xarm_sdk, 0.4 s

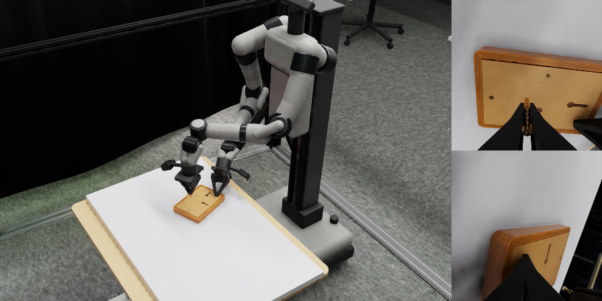R 382 70 29, 61 51 -60, 46 39 80, 0. L 485 49 73, -2 -1 -100, -88 -47 2, 6. Camera 1241 1370 1292, -47 -68 -56, -82 57 0
right.set_servo_cartesian([382.4, 69.6, 29.1, 127.1, -0.1, 129.9])
right.set_gripper_position(0)
left.set_servo_cartesian([484.9, 49.0, 73.4, 178.8, -0.2, -61.9])
left.set_gripper_position(54)

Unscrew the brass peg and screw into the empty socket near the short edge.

right.set_servo_cartesian([374.7, 63.6, 13.5, 129.5, -0.1, 129.8])
left.set_servo_cartesian([502.9, 72.5, 75.2, 180.1, -0.4, -63.0])
left.set_gripper_position(0)
